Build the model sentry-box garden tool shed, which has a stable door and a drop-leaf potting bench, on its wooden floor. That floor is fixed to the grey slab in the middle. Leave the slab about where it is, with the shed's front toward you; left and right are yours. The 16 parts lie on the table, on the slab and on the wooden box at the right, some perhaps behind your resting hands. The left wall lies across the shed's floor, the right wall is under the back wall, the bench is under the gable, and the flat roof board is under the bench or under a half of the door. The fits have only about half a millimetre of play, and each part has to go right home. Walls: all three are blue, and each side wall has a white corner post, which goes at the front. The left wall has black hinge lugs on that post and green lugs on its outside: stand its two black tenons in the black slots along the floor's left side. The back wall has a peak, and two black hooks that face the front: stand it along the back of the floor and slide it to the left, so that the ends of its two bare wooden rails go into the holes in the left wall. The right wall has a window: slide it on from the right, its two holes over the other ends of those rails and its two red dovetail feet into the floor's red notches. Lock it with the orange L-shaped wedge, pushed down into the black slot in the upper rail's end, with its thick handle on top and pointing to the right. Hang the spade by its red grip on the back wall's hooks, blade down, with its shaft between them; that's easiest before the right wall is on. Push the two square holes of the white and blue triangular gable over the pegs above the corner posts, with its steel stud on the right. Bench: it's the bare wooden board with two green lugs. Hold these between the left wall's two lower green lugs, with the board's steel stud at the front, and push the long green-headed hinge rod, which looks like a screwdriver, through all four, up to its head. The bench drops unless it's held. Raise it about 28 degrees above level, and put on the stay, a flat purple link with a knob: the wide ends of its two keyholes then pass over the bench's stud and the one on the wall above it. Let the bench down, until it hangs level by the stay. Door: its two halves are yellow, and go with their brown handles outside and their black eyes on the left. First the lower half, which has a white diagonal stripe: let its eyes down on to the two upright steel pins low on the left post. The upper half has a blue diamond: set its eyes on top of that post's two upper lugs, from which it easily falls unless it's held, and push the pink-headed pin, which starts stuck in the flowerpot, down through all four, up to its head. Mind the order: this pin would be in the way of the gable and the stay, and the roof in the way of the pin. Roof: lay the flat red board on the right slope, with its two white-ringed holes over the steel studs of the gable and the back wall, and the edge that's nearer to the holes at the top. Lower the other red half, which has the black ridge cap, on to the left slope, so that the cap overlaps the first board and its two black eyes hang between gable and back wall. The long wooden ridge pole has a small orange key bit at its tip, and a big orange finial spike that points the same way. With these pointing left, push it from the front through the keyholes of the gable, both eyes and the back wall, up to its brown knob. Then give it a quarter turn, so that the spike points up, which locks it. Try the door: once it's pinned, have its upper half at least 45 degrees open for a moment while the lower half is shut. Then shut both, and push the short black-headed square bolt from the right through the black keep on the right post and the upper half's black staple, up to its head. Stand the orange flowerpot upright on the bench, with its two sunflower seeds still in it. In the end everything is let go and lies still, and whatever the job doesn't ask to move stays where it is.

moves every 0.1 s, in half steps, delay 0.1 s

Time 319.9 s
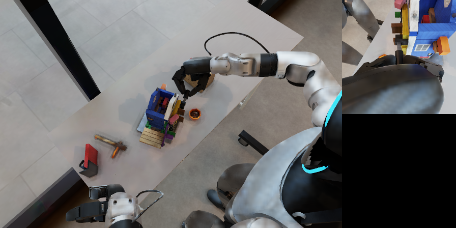C565 R511649335473576441407497537013e581612332 L449637248404500472501600497042e489582224

R495500483
R495500486
R493500484
R495500483
R496500484
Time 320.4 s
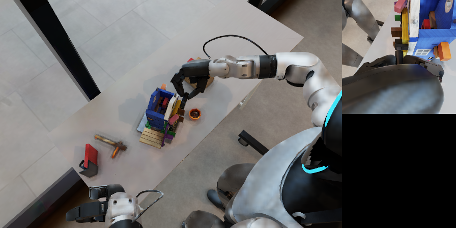C565 R510649333473576441407497538013e580612331 L449637248404500472501600497042e489582224

R496500490
R499500496
hold
hold
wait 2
R500500497499500501530
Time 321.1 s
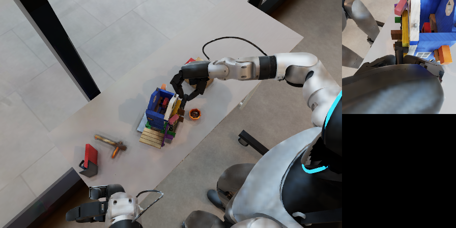C565 R510649331473576440407497538013e580612331 L449637248404500472501600497042e489582224

R500500497499500501530
R499500499500500500521
R501502501500500500515
R501502501500500500510
R501502501500500500507
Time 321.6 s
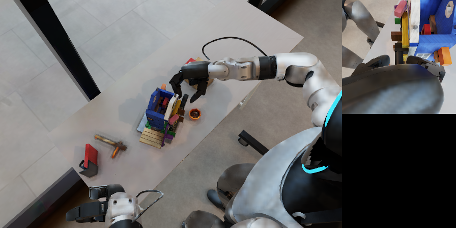C565 R510649331473575440407497537030e580612331 L449637248404500472501600497042e489582224

R503502503500502500506
R501502501500502500505
R501502501500500500505
R501492504 L513514507506498489506
R501482507 L525526515510498479506
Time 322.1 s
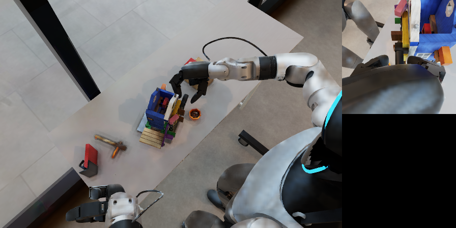C565 R510649331473575440407497538032e580612331 L449637248404500472501600498042e489583224

R508468523503502497500 L557554531523498455511
R509458536506506497500 L581572544535500438510
R520472572519516490539 L605576560548500423513
R527488597530524485539 L616568568554498417511
R536508627543534478540 L626546579559496415513
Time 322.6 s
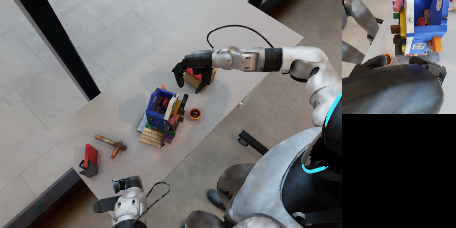C565 R513643340473580446410498543046e581608333 L464649255413542475539590518049e488585224

R543520639547540474540 L630530580561494413511
R536520615540532478535 L629500587568492412512
R530516588531524484525 L622480588572490414510
R518508550519514490517 L607450585575488416511
R507502524510506496511 L596432582578484419509
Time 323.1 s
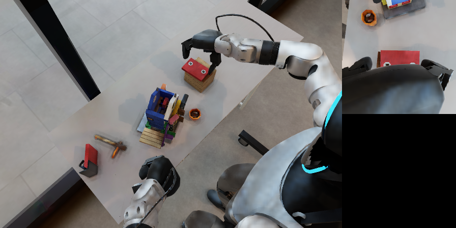C565 R519647362477594475421496561086e579606333 L490651271459591504578532553058e488588222

R501498510504502499508 L571408573582480424511
R500496506504500499506 L555394566585476426509
R499496504503500500505 L525376549589470434510
R499496504503500500505 L506370535589466436509
R499496504 L479366512589458445507
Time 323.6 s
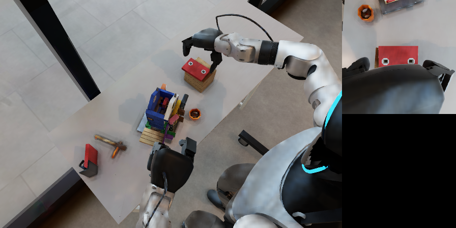C565 R519648363477595477421496561092e579606333 L500631282504582558564453562065e490590217

L463364497590454449506
L447374471586448459505
L441386457581448466505
L451416458561456477505
L464426468548468490505
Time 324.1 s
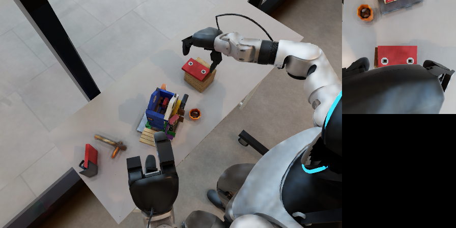C565 R519647364477595478421495561092e579606333 L490610276493535593518408536068e494590210

L483422494538488508500
L496444501524498510500
L503468506513502507500
L504490501
L504494501
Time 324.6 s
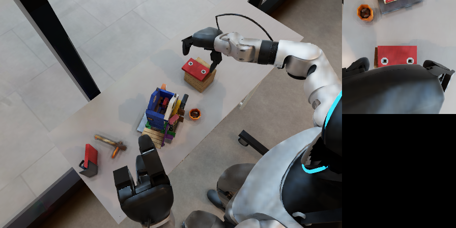C565 R519647364477595478421495561092e579606333 L487602274483518597515403520068e497594206

L506496500
L503496500
hold
hold
hold
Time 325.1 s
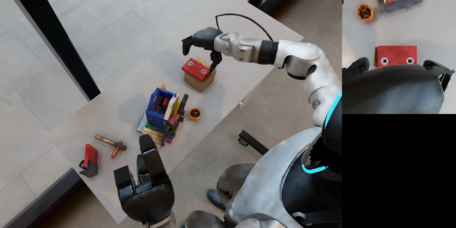C565 R519647364477595478421495561092e578606333 L487601274483517597515403519068e497594206

R499512496
R497522494
R494536491
R496542490
R497534491
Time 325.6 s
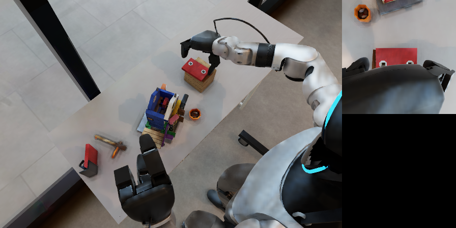C565 R518651362477595478421495561092e577608333 L487601274483517597515403519068e497594206

R500524494
R501520496
R501516496500498497490
R503510497500498497490
R504506499499500499494
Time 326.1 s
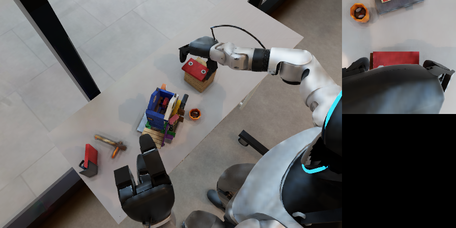C565 R517654362477595479421495561091e576610332 L487601274483517597515403519068e497594206

R503504497
R503504497
R504504499
R503504500
R501504499500500500471
R501502499500500500471
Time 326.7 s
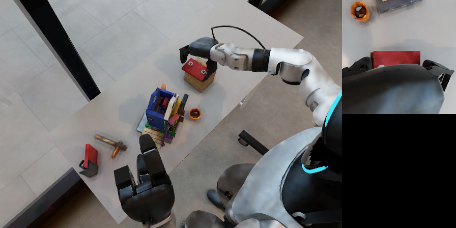C565 R517655362477595479421495561084e576611332 L487601274483517597515403519068e497594206

R501500499500500500480
R501502501500500500480
R501502501500500500480
R500496500
R499490496
R500478497
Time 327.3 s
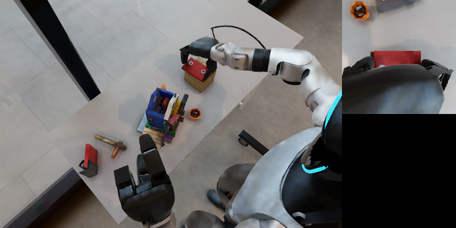C565 R518655362477595479421495562081e576610332 L487601274483517597515403519068e497594206

R499468499
R494472500
R492480497
R493488498
R492488500
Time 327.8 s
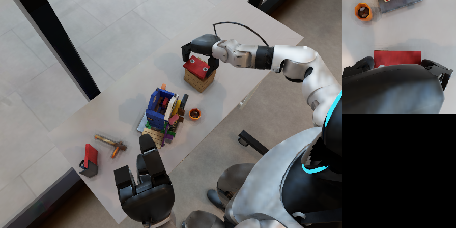C565 R519652362478595478421496562081e577609332 L487601274483517597515403519068e497594206

R493490501
R493490501
R496494501
R497496500
hold
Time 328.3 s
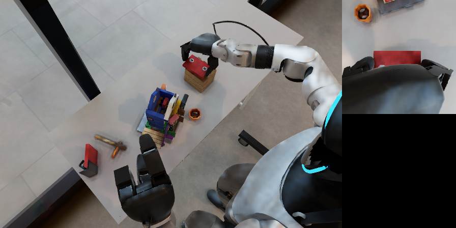C565 R518651362478595479421495562081e578608333 L487601274483517597515403519068e497594206

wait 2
R499490496497500503490 L511512514496508499500
R497480494496500504490 L524524530493516496500
R496460476483502514490 L550550560486532491496
R495446463470504524490 L571570585480542488500
R490436440454504536490 L583582598476550490500e485604568
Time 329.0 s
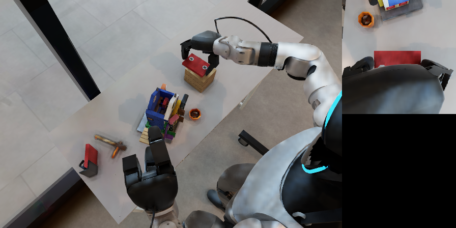C565 R518646360472592474422495563081e580607333 L492606281496520598512403521068e495602209

R486436425443504544490 L585588599473552490500e490590579
R489440422438506548490 L568572576479542493500
R484436421441506551490 L550554555483530497500
R483440422441506551490 L525532526489516500500
R484446426443506550490 L514512512494508500500
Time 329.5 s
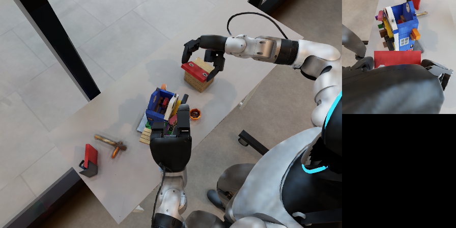C565 R517634347445562444427498569081e589606332 L505620299527532591512405530068e493618223

R486452430445504547490 L508502503
R486452433448504547490 L507498502
R488458433448506547490e520552478 L507496502
R488462433448506547490e516560473 L507496502
R490466435450506546490 L506498503
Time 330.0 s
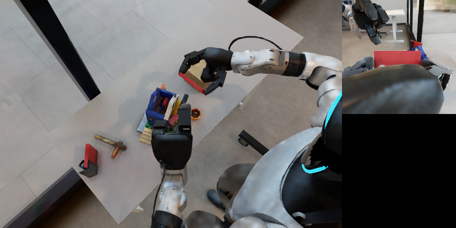C565 R515626333428513431431503572081e594614328 L506621300528534590513406532068e493618224

R490464438453506546490 L504498501
R493476438450506543490
R493480438450504543490
R495488441454504539490
R497496445458504535490
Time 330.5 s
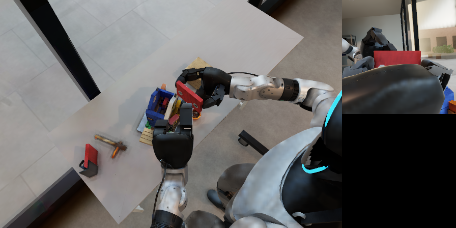C565 R513622321428464441434509575081e595628319 L506621300529534589513406531068e493618224

R498500452468502528490
R501502460476500521490
R503506475487498510490
R503508483494498503490
R502508487
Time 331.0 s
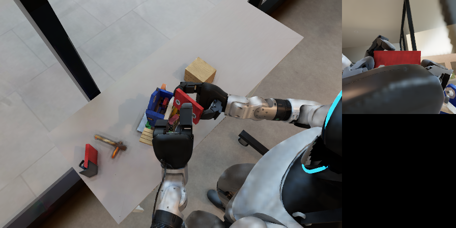C565 R512621314434442451435511575081e593636311 L507621300529534589513406531068e493618224

R502506487
R504506487
R504504487
R503502489
R502500493
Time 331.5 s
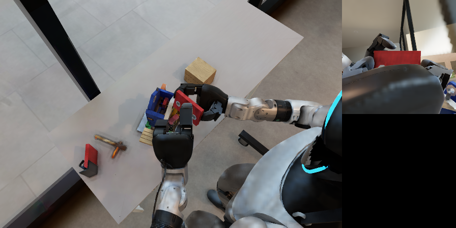C565 R512622314434442451434512574080e593636311 L507621300529534589513406531068e493618224

R501500496
hold
hold
hold
hold
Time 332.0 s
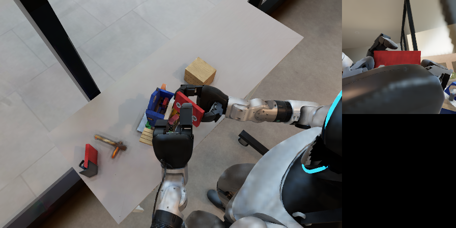C565 R513622313435442451434512574080e593636311 L507621300529534589513406531068e493619225

L504502507503502500500
L507504513
L511508523
L514512529
L512514527
L510514521
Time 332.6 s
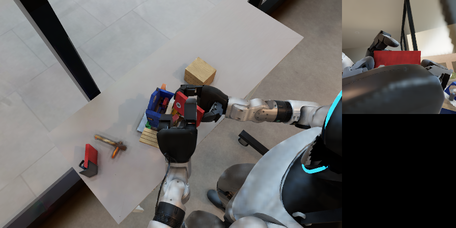C565 R513622313435442451434512574080e593636311 L509621303531532590513405529068e493621228

L503508511499500501486
L500504506500500500486
L499502501500500500490
hold
hold
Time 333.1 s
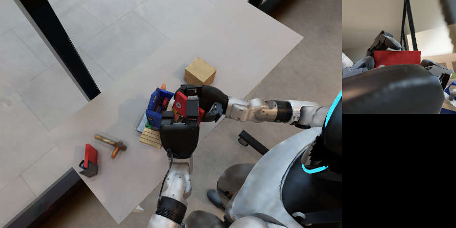C565 R513622313435442451434512574080e593636311 L510623306531533589514405530056e494622231

hold
hold
L500500500500500500476
L500500500500500500476
L500500500500500500480
L500500500500500500480
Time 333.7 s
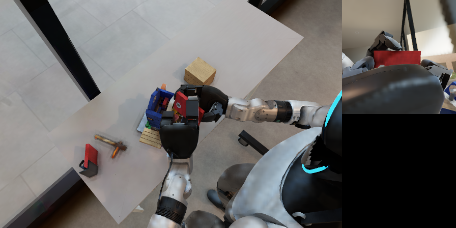C565 R513622313435442451434512574080e593636311 L510623306531532589514405530054e494622231

L500500500500500500480
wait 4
R500500500500500500522
R500500500500500500522
R500500500499500501515
R500500500499500501511
R500502500500500500508
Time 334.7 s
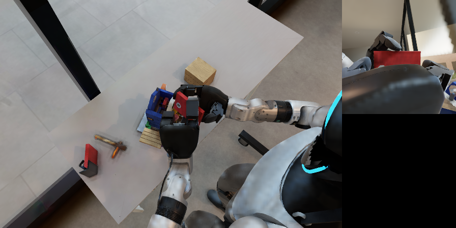C565 R513622313435442451434512574089e593636311 L510623306531533589514405530054e494622231

R500502500499500499506
R500502500499500499505
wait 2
R506504506
R511506512
R524510524500502500500
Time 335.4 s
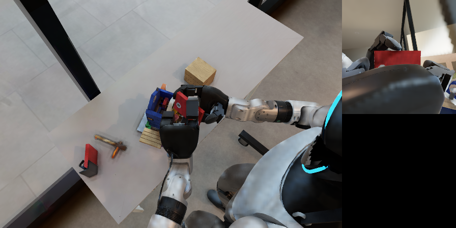C565 R513623313435442451434513574092e594636310 L510623306531533589514405530054e494622231

R535512539
R550508563500516503500 L496496504491498506490
R559500582501526504500 L494492508486498511490
R572492606501540504500 L490486518467494523490
R579486622503546503500 L485484525454492533490
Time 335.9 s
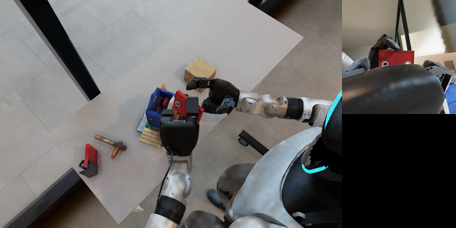C565 R523626324430443458441514579092e602632310 L510622307529540587518409536054e492620232

R583480629503552506500 L481486529444490540490
R584480630503552506500 L482494531440490541490
R583480626504552504500 L480504531438490543490
R581484622503550503500 L477508531437488544490
R565484596503540503500 L477516531438488543490
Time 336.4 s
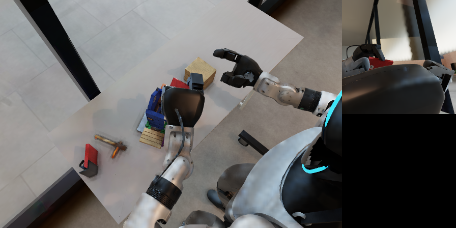C565 R541625349420442485473514595092e610627309 L508618315506578563540441570054e487608241

R550488572503528503500 L475518529440488541490
R530490540503516500500 L471524528443486541490
R517492520503508500500 L471524528444488540490
R508492509e499504496 L470530526444486540490
R506494509e499506496 L467530526446486539490
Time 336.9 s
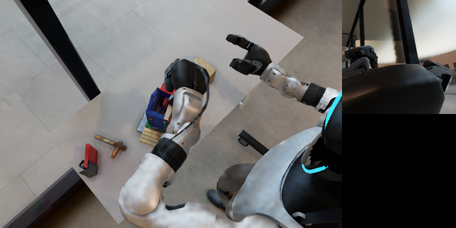C565 R549624359419442497487514598092e611626309 L506621323475594524548491587054e489596256

R504494507 L471534528446488539490
R506494506 L470534526447486537490
R504496504 L470534524451488536490
R503498503 L463530522456484535490
L463528516464486529490
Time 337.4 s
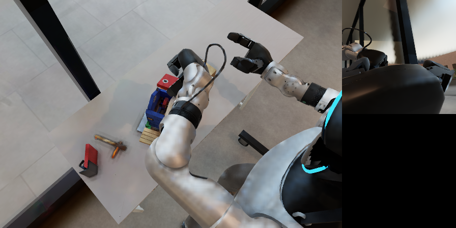C565 R549623359419441497488513598092e610626309 L504630331448584486541538583054e500591271

L470524512470490524490
L463512502483488517490
L472502500491490511490
L479496498498494507490
L486496500
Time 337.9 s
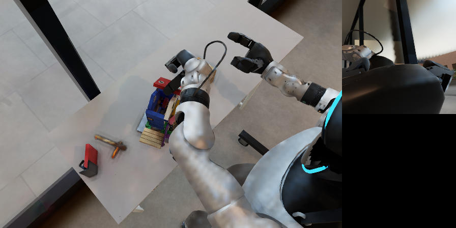C565 R549623360419442497488513598092e610626309 L501635333439574471532557576054e509594278

L489494500
L489494500
L489494500
L490494501
L493494501
L494496500
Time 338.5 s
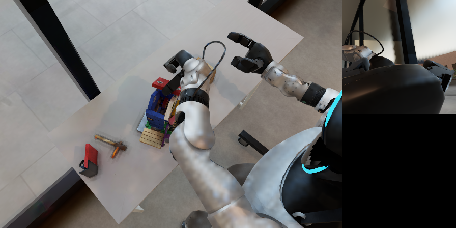C565 R549623360419442497488513598092e610626309 L500635333438573470530557576054e509594278

hold
hold
hold
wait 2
L500502500501498499490
L499508496
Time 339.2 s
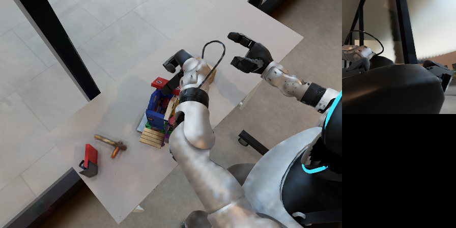C565 R549623360419442498488513598092e610626309 L500635333438573470530557576054e509594278

L497512494
L497516491
L497518491
L496516490
L496516490
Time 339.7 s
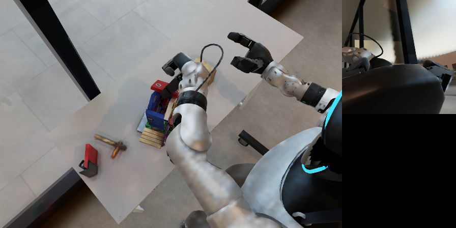C565 R549623360419442498488513598092e610626309 L499637331439573469529556577054e508594277

L500512494
L501506499
hold
hold
hold
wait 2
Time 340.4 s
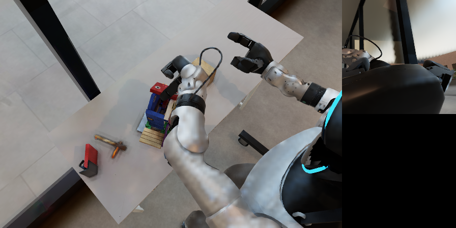C565 R549623360419442497488513598092e610626309 L499638331439573469529557577054e507595277

hold
hold
hold
L503502500499502499527
L503502500499502499527
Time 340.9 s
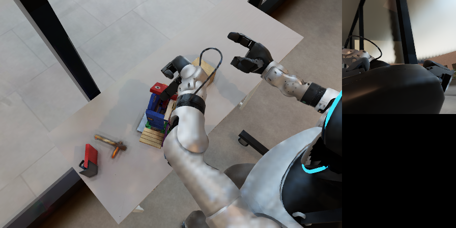C565 R549623360419442497488513598092e610626309 L499638331439573470529557577054e507595277

L503502500499500499521
L501500501501500499514
L500500500501500499510
L499500499500500500507
L499498499500500500506
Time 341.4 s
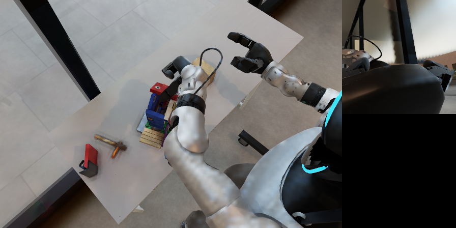C565 R549623360419442497488513598092e610626309 L499639331439573470530557577069e507595277

L497498500500498500505
L499500501500500500505
R496500496513496496490 L506494503500500500505
R490500493524492493490 L513488504
R482500484551482487471 L524474510501498496500
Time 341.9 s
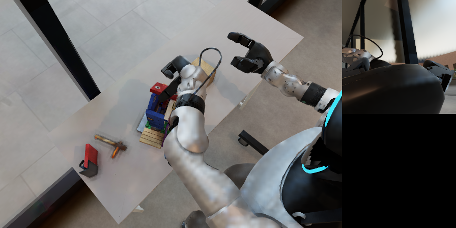C565 R549623359419442496487511599092e610626309 L499639331439573470530556577070e507595277

R475500477571472481473 L534462515503498492500
R471504473585466476465 L535456519516490471500
R469506468591464473476 L529454522525480451500
R468506467594464470472 L512454524539466431493
R469510468595464469481 L505452528549460419493
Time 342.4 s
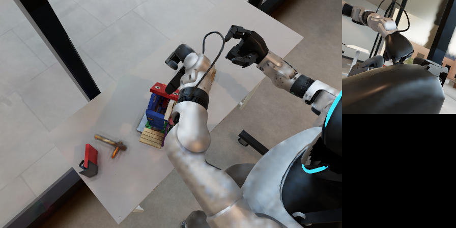C565 R542620354419470450463459584047e603627316 L504630334456586474532542585070e506592276

R469508468597464471485 L478450524557448418486
R469506468595464472492 L473450521557446420487
R471506470591464473500 L445454512555436427482
R474508470588466473500 L431458506554432432487
R481508477568474479500 L408470489549424439483
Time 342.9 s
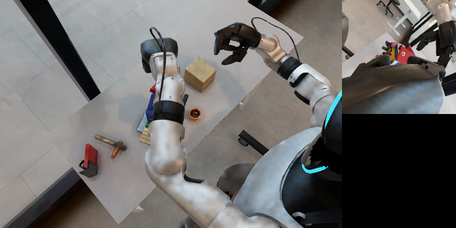C565 R534620346437532429435429526028e592623324 L493621336517598507500493600053e497596269

R486508483548480484500 L396480476548420443488
R492502491524490493500 L388500456542418451485
R497498497511496497500 L384510443536418457489
R499494499 L388524427529420464492
R499492499 L394534419523424469500
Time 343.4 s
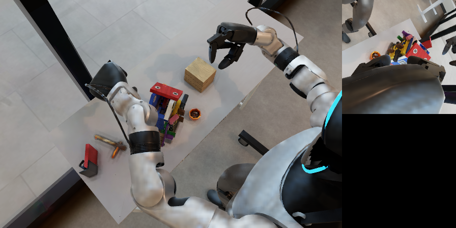C565 R532621343449556435427432499028e589620327 L467625325533579552434479573032e491606258

R497494500 L405542411517430475500
R499494501 L412546407515432478500
R499494501 L425554400512436480500
R499494501 L430558396507438482500
R499494501 L440560394505442485500
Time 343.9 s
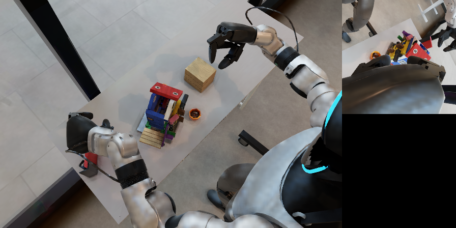C565 R532621343449557435427432498028e589620327 L447639302512568572403491524030e491615248

R500496500 L449560402503448486500
L465548423500462492500
L475534446500474494500
L488512476500488500500
L494502491
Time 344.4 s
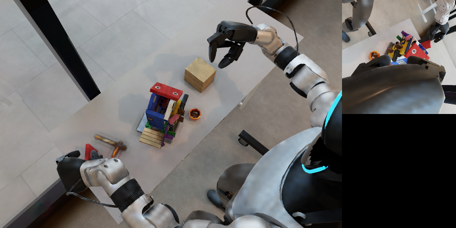C565 R532620343449556435427431498028e589619327 L440651283495568573400501492030e492620242

L499496501
L500496503
L500496503
L501496504
L501496504
L500496503
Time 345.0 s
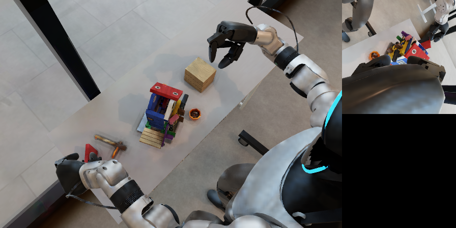C565 R532620343449556435427431498028e589619327 L439651282493568573400501490030e492620242

hold
hold
hold
L500510503
L499520504
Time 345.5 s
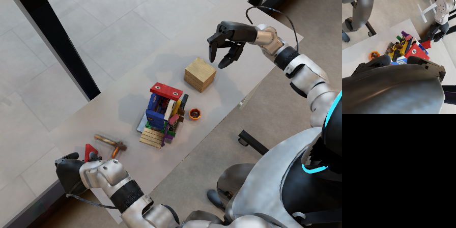C565 R532620343449556435427431498028e589619327 L439651283493568573400500491030e492620242

L499536504
L498540507
L498530507
L497520506
L499516504
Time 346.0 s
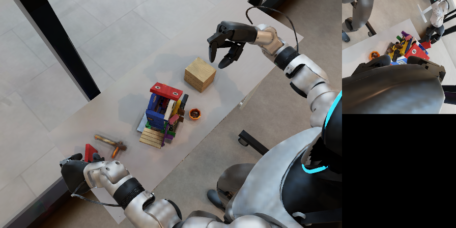C565 R532620343449556435427431498028e589619327 L439658284494568573400501490030e493621245

L499510504499502501485
L500504503499502501485
L501500504499502501489
L503500506
L503500506
